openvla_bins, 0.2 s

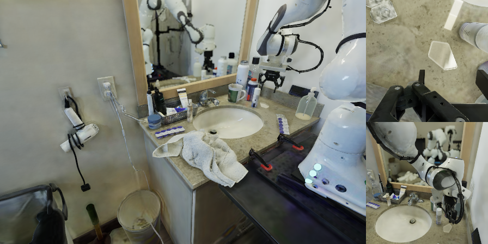R 526 -194 1096, 1 86 51, -80 -30 52, 71. Camera 498, 0 -86 -51

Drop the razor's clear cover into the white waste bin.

128 138 135 128 125 127 207
